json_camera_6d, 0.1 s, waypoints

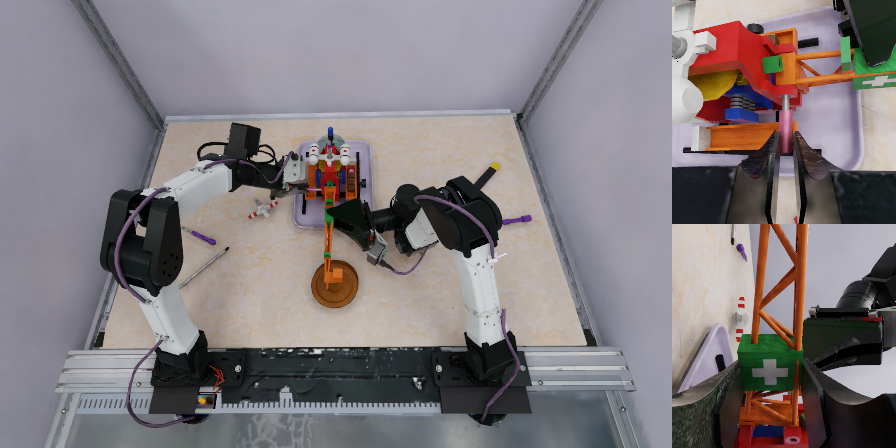R -9 -12 898, -97 22 -11, -2 -50 -87, 44. L -77 -90 908, 87 11 48, -1 98 -20, 11. Camera 855, -2 -49 -87
{"right": {"position": [-0.009, -0.012, 0.898], "rotation": [0.241, 0.838, -0.489, -0.018, -0.500, -0.866], "gripper": 0.044}, "left": {"position": [-0.077, -0.090, 0.908], "rotation": [0.491, -0.169, -0.855, -0.009, 0.980, -0.199], "gripper": 0.011}}

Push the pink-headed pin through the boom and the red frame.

{"right": {"position": [-0.011, -0.012, 0.897], "rotation": [0.232, 0.845, -0.482, -0.018, -0.491, -0.871], "gripper": 0.000}, "left": {"position": [-0.070, -0.090, 0.910], "rotation": [0.490, -0.157, -0.857, -0.024, 0.981, -0.193], "gripper": 0.000}}
